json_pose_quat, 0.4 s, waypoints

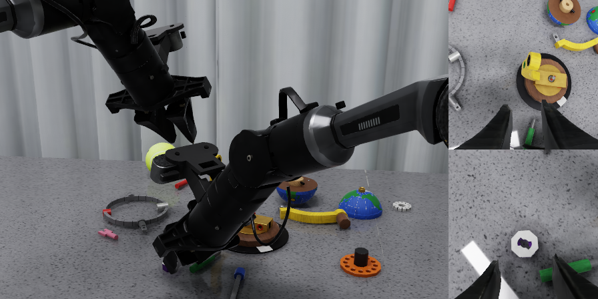R 308 49 29, 37 47 -80, 75 -66 -4, 40. L 394 70 175, 47 -31 -83, -21 -95 23, 23. Camera -311 -83 391, 94 12 -32, 13 -99 0
{"right": {"position": [0.308, 0.049, 0.029], "rotation": [0.148, -0.865, -0.388, -0.280], "gripper": 0.040}, "left": {"position": [0.394, 0.070, 0.175], "rotation": [0.141, 0.953, -0.070, 0.257], "gripper": 0.023}}

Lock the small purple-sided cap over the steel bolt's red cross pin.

{"right": {"position": [0.314, 0.056, 0.040], "rotation": [0.147, -0.851, -0.397, -0.312]}, "left": {"position": [0.394, 0.071, 0.175], "rotation": [0.139, 0.953, -0.072, 0.261], "gripper": 0.024}}
